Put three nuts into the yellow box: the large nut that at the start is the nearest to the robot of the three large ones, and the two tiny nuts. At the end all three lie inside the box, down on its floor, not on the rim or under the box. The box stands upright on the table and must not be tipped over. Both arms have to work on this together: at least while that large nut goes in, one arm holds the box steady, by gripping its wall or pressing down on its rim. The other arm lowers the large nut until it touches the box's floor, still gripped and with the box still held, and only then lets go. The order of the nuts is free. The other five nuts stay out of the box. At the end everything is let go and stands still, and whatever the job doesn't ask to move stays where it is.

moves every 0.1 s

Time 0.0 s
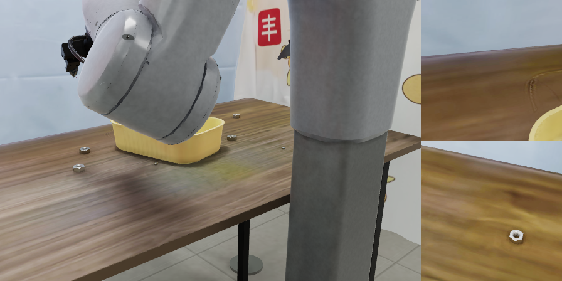C518 R548536535433559545556499583078e654468472 L442538475462561569586497550079e486519358

R490509493495502494495 L510506499498497497494
R481518486490504488494 L520511498495493493494
R470518479488502487491 L529513499495492491491
R470518480489502487494 L528512501497492491494e518511515
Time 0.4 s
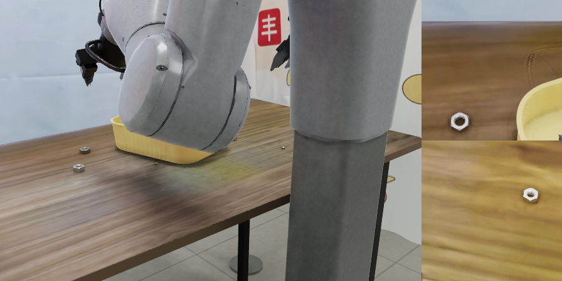C518 R542544530447575540563503578070e646466487 L449543473461569561580493559069e494524363

R470518481489502487491 L528513500496493491491e512507512
R471519481489502486493 L527513499495493492493
R472520483490501485491 L527511500496493492491
R471520482490500485494 L528512501496492491494e519508517
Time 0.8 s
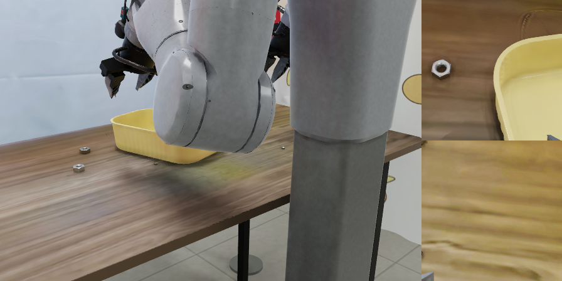C518 R533553522466590527569504572059e623455510 L459549472463578551572489569058e502528369

R472521483490501486491 L527513500495492491491e515506516
R472521483490502487494 L524512500495493492493
R482513490494501492500 L515507501498496495500
R485511491494501492493 L513507502498496495494e496501506
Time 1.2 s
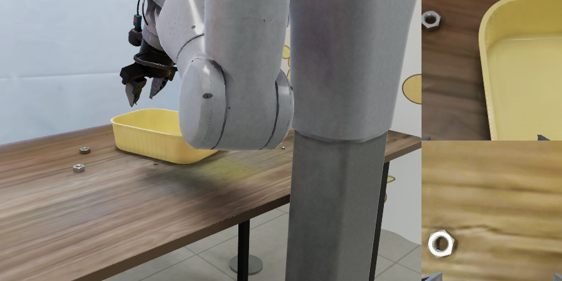C518 R525559517480596517571503570052e602452518 L467552472466583544565487575051e507529374

R487513490492503490493 L512509499496494494494e491500506
R485511492494502492500 L509507500496496496500
R489511494495501494494 L507506502498497497494
R492511495496501495495 L507507502498497497495e533503515
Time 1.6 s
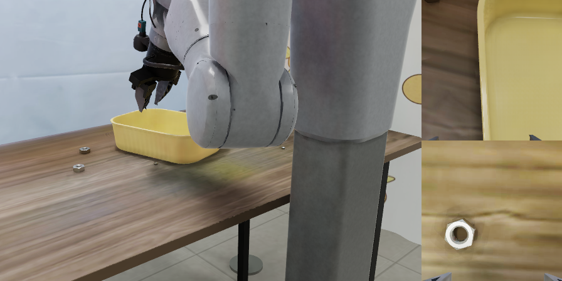C518 R520564513493600507575501567042e588453520 L470555472468587538559487580042e510530378

R493509496497501496500 L507508500498497496500
R494508497497501497500 L507508501499497496500e515500507
R495506498498501498500 L504506500499498498500e504500502
R496505498498501498500 L502505500
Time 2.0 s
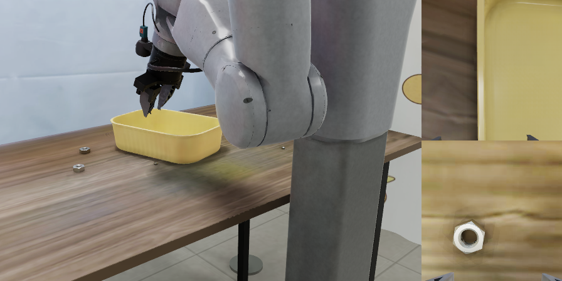C518 R518567512497600503576501565041e583455520 L472558472470589535556486582041e519530383

R497504497498500498500 L503504500499499499500
R497504498499500498500 L503504500
R497504498498501498500 L503504500499499498500
R497503498 L503504500
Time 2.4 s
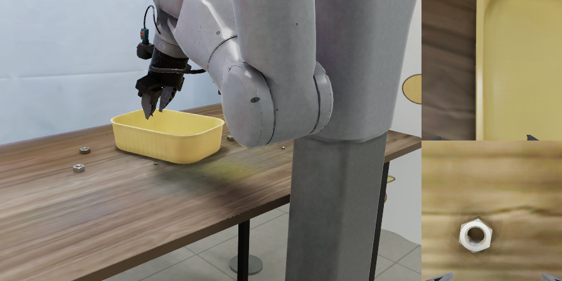C518 R518569511500600500576500565041e580456520 L473559472471589534555486583041e521530384

R498502500 L502502500
Re501505500
Re502505500
hold
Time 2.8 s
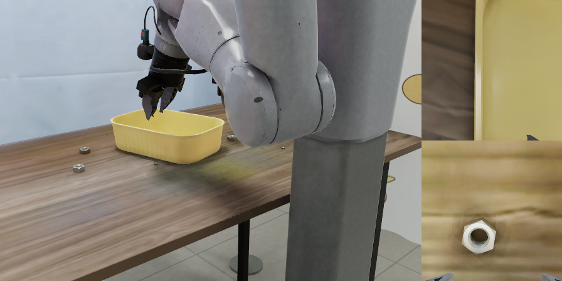C518 R517569511500600500576500565041e580458520 L473559472471590534554486583041e521530384

hold
hold
R497509499500505499500 L498509502500499500489
R494517498500509499500 L496516503500499500489
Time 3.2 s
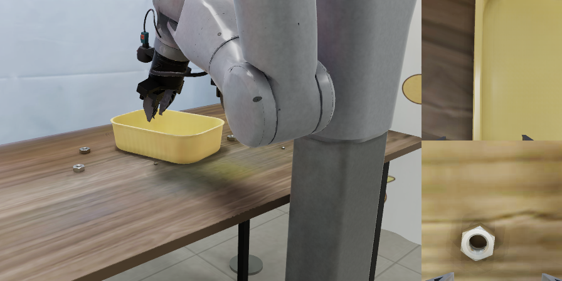C518 R517571511500600500580500561041e579459520 L473562473471590534554486583033e520530383

R493519495500508500500 L495517503499500500494e475501489
R496512496500504500500 L496509502e474501490
R497510497500503500495e501514499 L494506501
R497509498500503500495e502516499 L496507502
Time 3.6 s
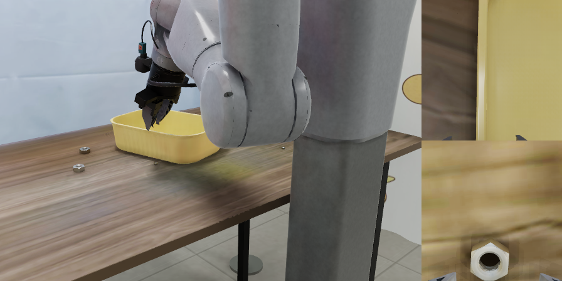C518 R515576510500600501583499555038e577463519 L472566473472590533553486583030e513530381

R499511497 L497507503
R500509499 L497506503e481499494
R498507499500501500500 L498504503e478499493
R498506499500502500500 L496504501
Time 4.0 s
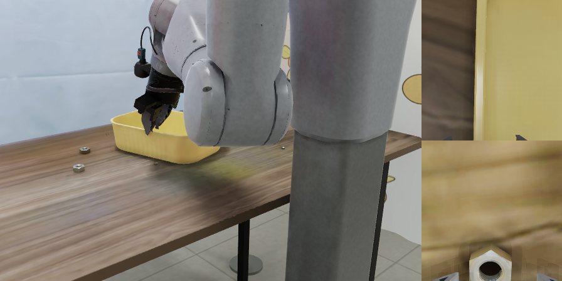C518 R515579510501600500584499553036e576467519 L471569474472590533553486583030e508530379

R498505498e503510499 L497504501
R498505498e504511499 L497504502
R500506498499502500500 L498503502e488498497
R501504499500501500464 L499501502501500500470e488498496
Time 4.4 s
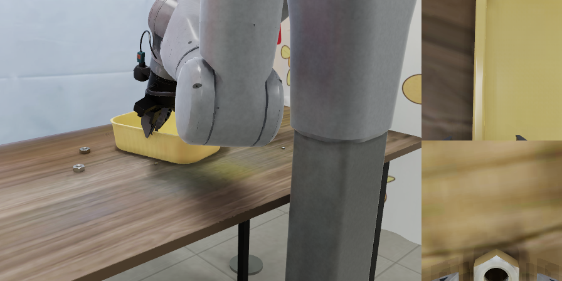C518 R514581510501600500585499552029e577470519 L471570475472590533553486583023e505530379

R500501500500501500464 L498500500500501501470
R499500499500500500479 L499499501500501500483
R499500499500500500481
R499500500500500500481
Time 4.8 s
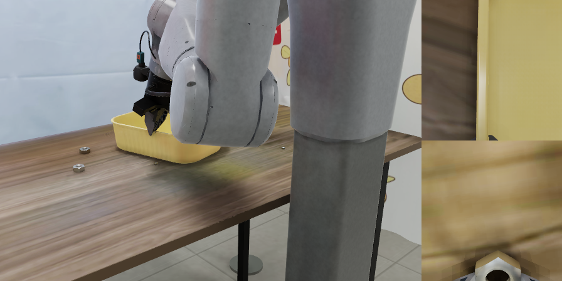C518 R514581510501600500586499552020e577469519 L471570475472590533554486583004e504530379

R500500500500500500481
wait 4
R500478499
R500457499
R489446501
R484448500
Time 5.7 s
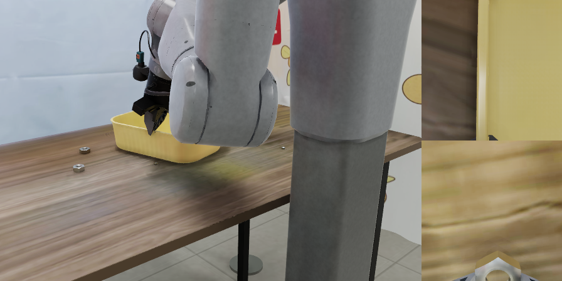C518 R513566509502600500586499552020e579464520 L470570475472590533554486583004e504530379

R473465497e493497499
R465482495e482509497
R466494490
R466499489
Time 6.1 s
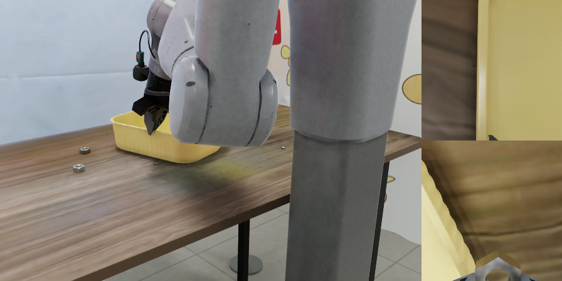C518 R503559507501600500586499552020e574464519 L470570475472590533554486583004e504530379

R464501490
R465503490e472519490
R464504490e473523488
R464507488
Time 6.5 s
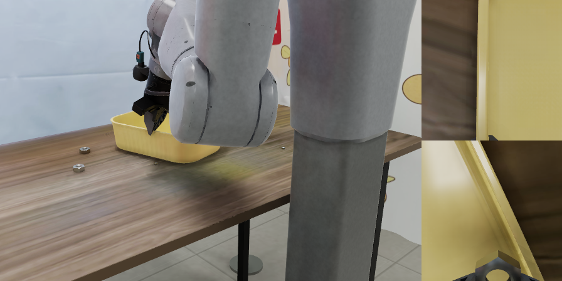C518 R487560504501600501586499552020e561470514 L470570475472590533554486583004e504530379

R465507488
R470515490
R475523491e478525481
R480526493e482527481
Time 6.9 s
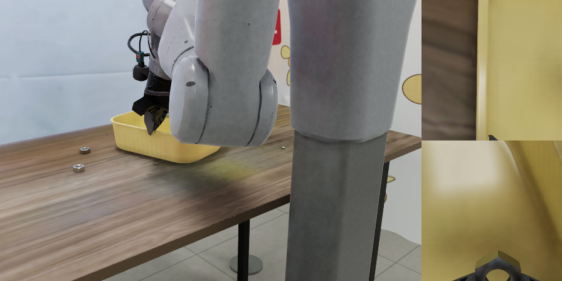C518 R476566502500600501585499552020e551476508 L470570475472590533554486583004e504530379

R489518491
R495515495
R497516499
R500517499
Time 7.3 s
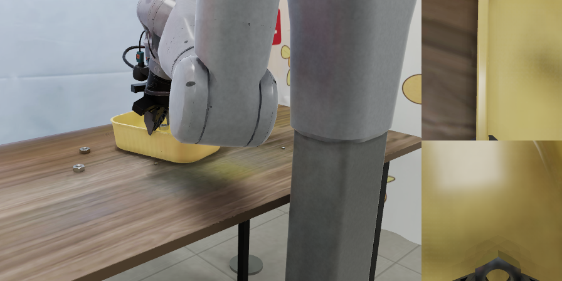C518 R474573501500600500586500552020e548481504 L470570475472590533554486583004e504530379

R500514499e500513495
R500511499e501512495
R500510497
R499508498
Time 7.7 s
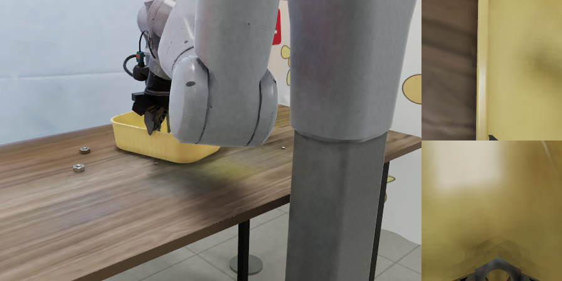C518 R474577501501600500586499552020e548485502 L470570475472590533554486583004e504530379

R499506499
R499506499
R500506500
R500506500
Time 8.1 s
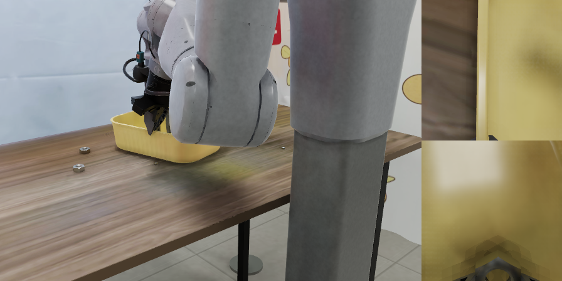C518 R474579500501600500586499552020e547486501 L470570475472590533554486583004e504530379

R500504500
R500502500
hold
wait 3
R500502500
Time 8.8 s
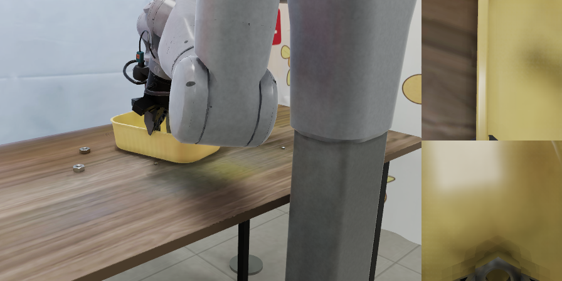C518 R474580500501600500586499552020e547486501 L470570475472590533554486583004e504530379

R500503500
R500504499
R500504499
R500504500
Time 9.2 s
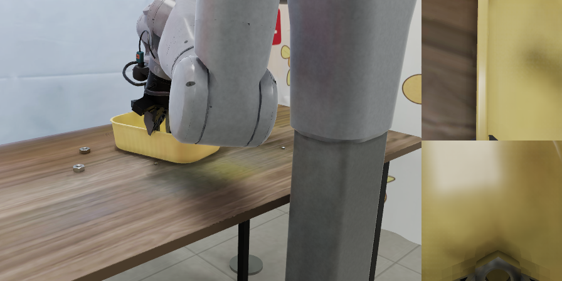C518 R473581500500600500585499552020e546487500 L470570475472590533554486583004e504530379

R500500500
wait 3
R500501500
hold
R500501500500500500514
R500501500500500500512
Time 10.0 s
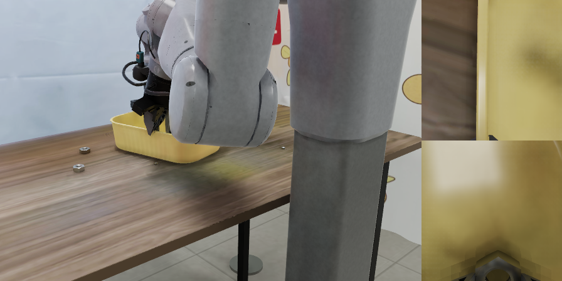C518 R473581500501600500585499552025e546487500 L470570475472590533554486583004e504530379

R500501500500500500510
hold
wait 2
R500485500 L500500500500500500518
R500470500500498500500 L500500500500500500518
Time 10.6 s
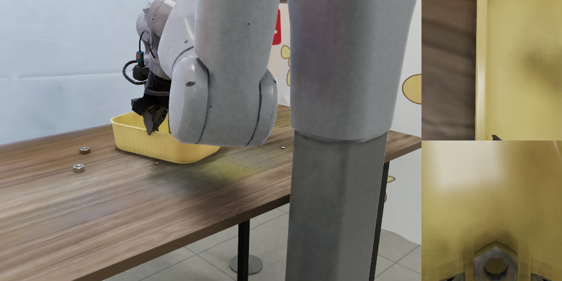C518 R474578500501600500585499552030e547486501 L470570475472590534554486583013e503529378

R498472502 L500501499500500500514e491498497
R501471502 L503492496499507501500e482496493
R506465500500499500500 L504483492497516502500
R514465500500498501500 L504480492497518502500
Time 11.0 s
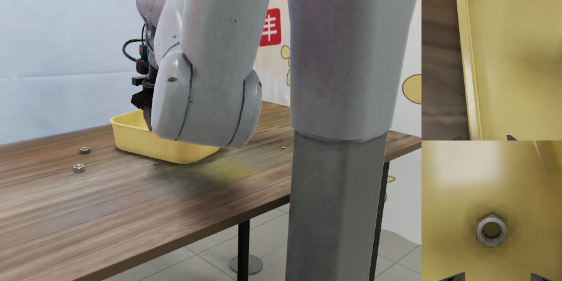C518 R475566499501600500584499554030e551480506 L473566473477591535566488574021e497528376

R524472500500498501500 L501482492497517502500e466490491
R520485501 L500489495498510502500e464488492
R522493501 L496490493497511503500
R530497497500499501500 L501489492496515502500
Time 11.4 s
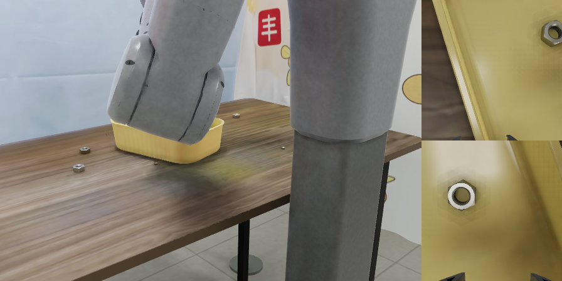C518 R483560499500600500583500556030e558478511 L474562472482592536578490562021e488525374

R526498499 L497490494498510502500e468484494
R527500499 L497489493498511502500e463479491
R532501497500499500500 L496487488496516502500
R527502498 L494489491497511502500
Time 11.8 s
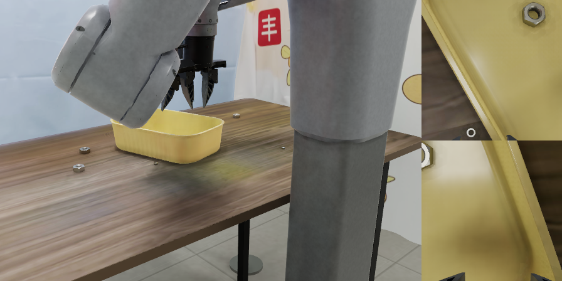C518 R495560497500600500582500558030e570477516 L474556468488593536589494544021e473516370

R527501498500499499496e521491507 L489492489498510502500e468473489
R532500496e525489508 L489493486497514501500e452453484
R526499499 L486495487497510503500
R526500499500499500500 L486503489497511503500
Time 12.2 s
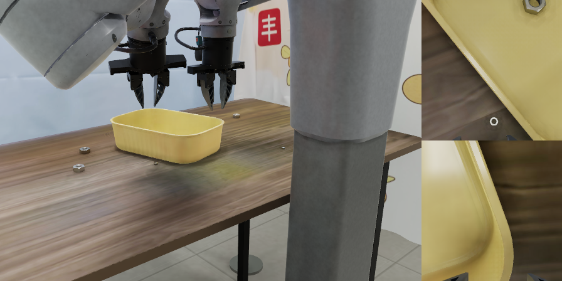C518 R506561496501600500581499559027e578474518 L471553465494593536596496528021e461504367

R531500497 L492510490496515501500e466451495
R526501498 L486508489496510503500
R527501498500499500500 L488508493497510503500
R532501496e528490502 L495512495496514501500
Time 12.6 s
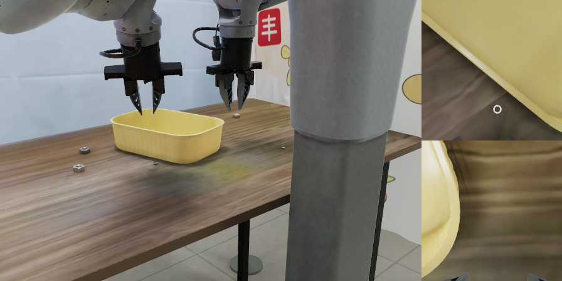C518 R517561495500600500580500560027e588473519 L470557463500594533600497509021e451490366

R527501497e521490501 L492509495496510502500
R526499499500499500500 L492510496497510502500
R531499498 L496515497497514501500
R527500497 L495513496497510502500
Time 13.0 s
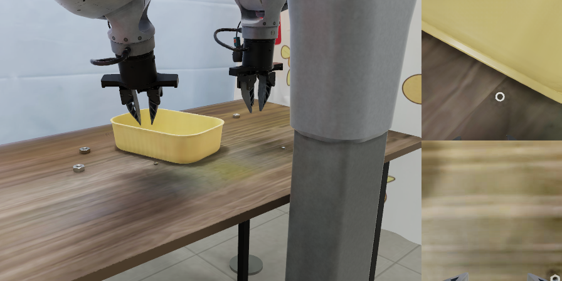C518 R526561494500600500579500562027e596470519 L469561462503595529600499492021e447483370

R527502497500499500500 L495514498497510502500
R532504496 L499518499497514501500e493488515
R527504496 L498515498497510500500e494487513
R521511497499500499500 L497513499498510501500
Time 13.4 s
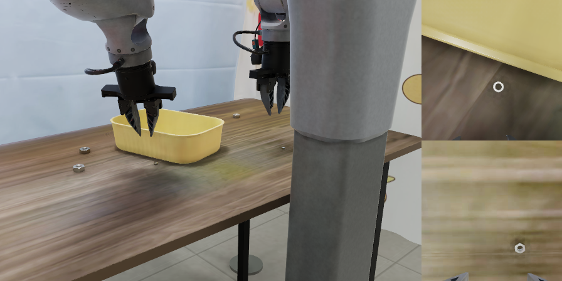C518 R537563493500600501578500563027e607469517 L469567461506597525597500474021e445478375

R518516497500498500500e511499497 L498515500498511501500
R520517495 L499516499498510500500
R512508498 L499509500499505500500e496490511
R505509499499500500495 L498507500499504500500e496488511
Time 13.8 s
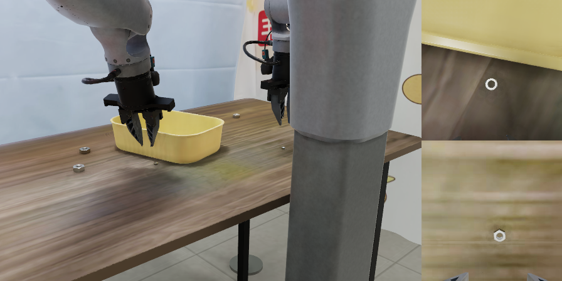C518 R543569492500600500577500564026e610470516 L469572461509597522593500462021e444476380

R502512499499500500495 L497507501499506501500
R504513499 L498507500499506501500
R502510499 L499506500499504500500
R501508499 L499505499499503500500
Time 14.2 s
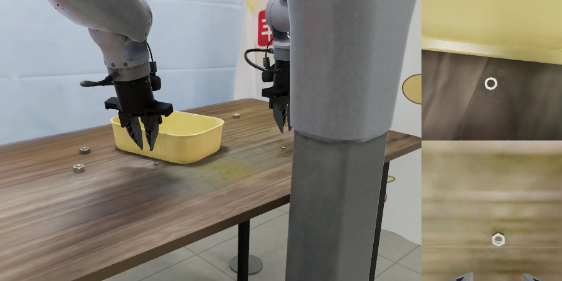C518 R544573491500600500577500564023e609471516 L468574461509598519589500455021e443474383

R501506500500499500500 L499505500e498491508
R501506500 L500504500500502500500e498490508
R501506500 L497503500500503501500
R501506499 L498504499
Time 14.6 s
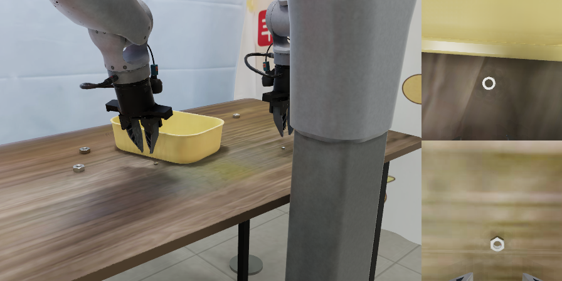C518 R544575491500600500576500565023e609472516 L468576461509598518588501452021e442472386

R501505500 L499504500500502500500
R501503500 L499503500
Le499495503
Le499495502
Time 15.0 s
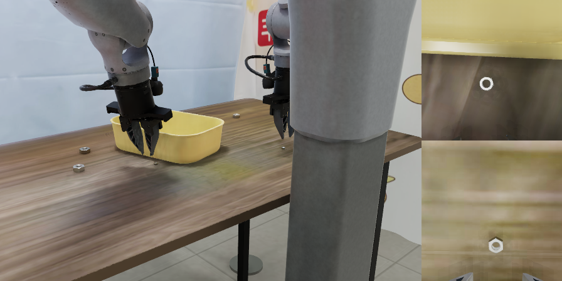C518 R544576491500600500576500565023e608472516 L469577461510598518587500450021e442472387

hold
hold
hold
hold
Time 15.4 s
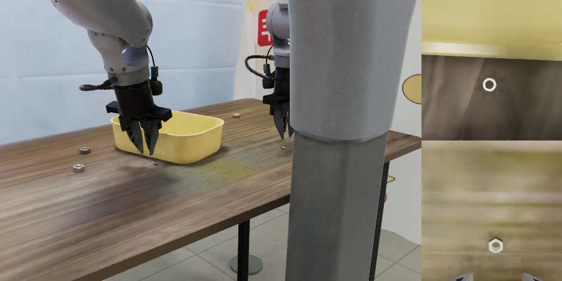C518 R544576491500600500576500565023e608473516 L468577461510598518587501450021e442471387

hold
hold
hold
hold
R500501500 L501501501
